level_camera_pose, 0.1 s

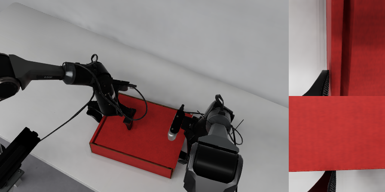R 132 928 510, -27 96 11, 35 -1 93, 99. L -96 914 592, 14 99 -5, 93 -15 -33, 99. Camera 984, 0 79 61, 100 0 0
R533732377473596511535499593099 L476728398514599495593485467099

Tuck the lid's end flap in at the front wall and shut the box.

R531732378471595511537500593099 L477729397516599495593483466099
